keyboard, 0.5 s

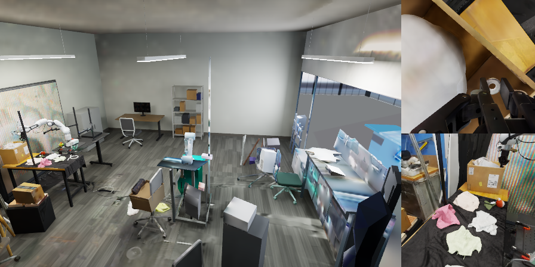R -3484 1661 4073, -8 100 -1, 72 6 69, 21. Camera 1968, 0 34 94, 100 0 0

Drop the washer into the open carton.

> r1 x10
